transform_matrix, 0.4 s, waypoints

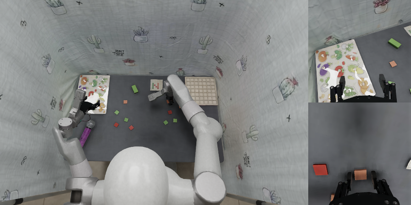R 542 -140 18, 1 0 -100, 95 33 1, 40. L 467 322 200, 79 -21 -58, -29 -96 -4, 71. Camera 64 -27 1223, 36 -1 -93, 0 -100 1
right matrix: -0.327 0.945 0.005 0.542 0.945 0.327 0.001 -0.140 -0.001 0.005 -1.000 0.018; gripper: 0.040
left matrix: 0.547 -0.286 0.787 0.467 -0.200 -0.957 -0.209 0.322 0.813 -0.043 -0.581 0.200; gripper: 0.071

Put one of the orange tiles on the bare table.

right matrix: -0.331 0.944 0.002 0.540 0.944 0.331 -0.001 -0.139 -0.001 0.001 -1.000 0.011; gripper: 0.039
